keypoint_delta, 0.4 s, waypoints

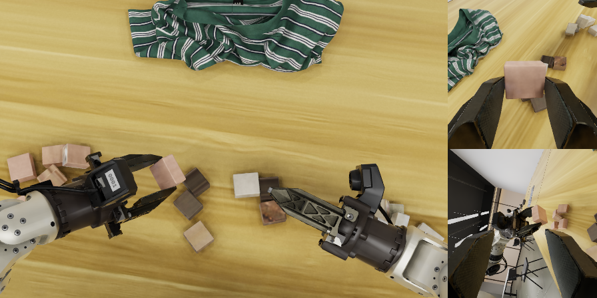R 58 606 157, -89 -5 44, 6 97 25, 47. L -72 643 188, 78 44 44, 42 14 -90, 34. Camera 774, 0 95 32, 100 0 0

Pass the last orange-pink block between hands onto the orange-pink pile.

R541477494493537510531530532 L481486562424583482458594423
